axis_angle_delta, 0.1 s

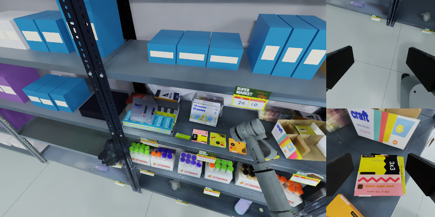R 702 -452 58, 30 -73 -62, -93 -38 0, 88. L 417 406 -278, 43 0 -90, -1 -100 -1, 88. Base. Camera 260 2 679, 74 4 -67, 3 -100 -2

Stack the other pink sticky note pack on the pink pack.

right position: 0.4 0.0 -0.1; rotation: -0.45 -0.89 0.10 0.8; gripper: 8.8
left position: 0.0 0.0 0.0
base: 0.0 0.0 0.0
